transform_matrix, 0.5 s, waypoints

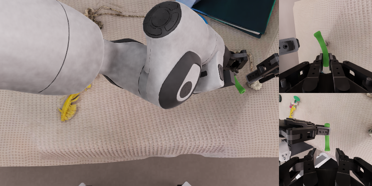R 351 -314 204, -15 55 -82, 22 -79 -57, 42. L 384 -260 160, 5 -58 -82, -4 81 -58, 12. Camera 109 -35 844, 30 0 -95, 0 -100 0
right matrix: 0.964 0.221 -0.147 0.351 0.265 -0.789 0.555 -0.314 0.006 -0.574 -0.819 0.204; gripper: 0.042
left matrix: -0.998 -0.041 0.054 0.384 -0.065 0.815 -0.576 -0.260 -0.020 -0.579 -0.815 0.160; gripper: 0.012

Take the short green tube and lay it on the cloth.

right matrix: 0.955 0.253 -0.152 0.349 0.294 -0.771 0.564 -0.291 0.025 -0.584 -0.811 0.165
left matrix: -0.998 -0.039 0.055 0.384 -0.064 0.814 -0.578 -0.260 -0.022 -0.580 -0.814 0.162; gripper: 0.000
